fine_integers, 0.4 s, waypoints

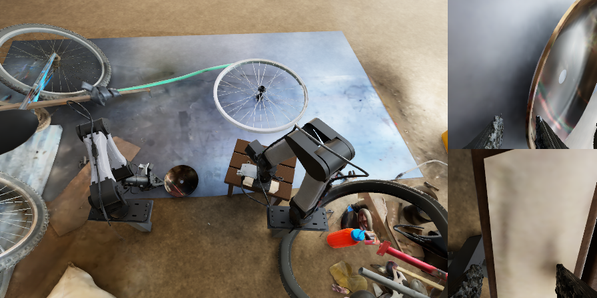R 149 -200 260, -3 -2 -100, 97 -25 -2, 52. L 215 273 26, 18 -72 -67, 17 -65 74, 26. Camera -185 -40 1179, 47 0 -88, 4 -100 2
14894,-20022,26005,-24825,-19175,506,5213,21481,27306,2631,22918,2850,1207,2555

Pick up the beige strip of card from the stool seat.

16039,-19823,26204,-24848,-19117,321,6297,21484,27307,2634,22905,2849,1215,2506
